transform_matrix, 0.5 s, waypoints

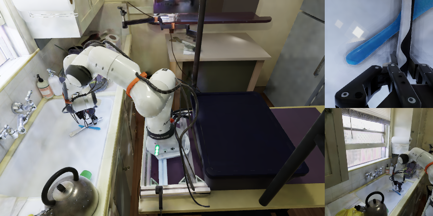R 474 -368 -160, 0 0 -100, 65 -76 0, 19. Camera -13 617 852, -1 -75 -67, -100 1 0
matrix: 0.761 0.649 0.004 0.474 0.649 -0.761 0.003 -0.368 0.005 0.000 -1.000 -0.160; gripper: 0.019

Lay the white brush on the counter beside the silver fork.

matrix: 0.570 0.814 0.110 0.428 0.820 -0.572 -0.016 -0.360 0.050 0.099 -0.994 -0.014; gripper: 0.000
